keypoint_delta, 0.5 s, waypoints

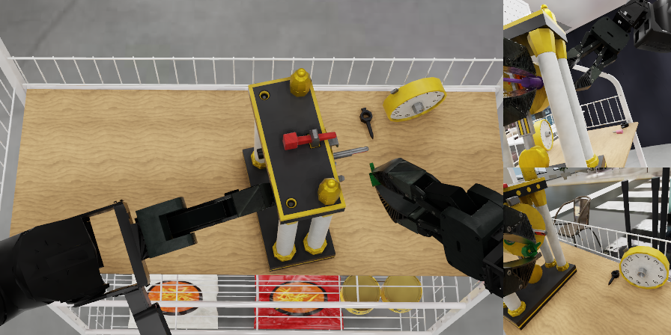R 150 864 310, -61 53 59, 25 84 -48, 15. L 39 861 296, 95 -4 30, -5 96 29, 12. Camera 1025, 0 94 35, 100 0 0

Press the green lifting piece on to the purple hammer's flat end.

R489500503492492496483481501 L500500500501488496499512503
